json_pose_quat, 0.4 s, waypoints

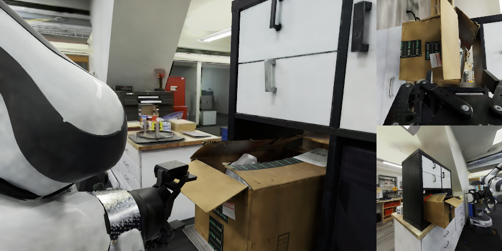R 460 -84 265, 87 45 -22, 25 -1 97, 88. Camera 251 -452 475, 49 86 -15, 87 -49 2
{"arm": {"position": [0.460, -0.084, 0.265], "rotation": [0.290, 0.447, 0.641, 0.553], "gripper": 0.088}}

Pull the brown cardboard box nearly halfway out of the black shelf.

{"arm": {"position": [0.448, -0.080, 0.271], "rotation": [0.281, 0.445, 0.641, 0.559]}}
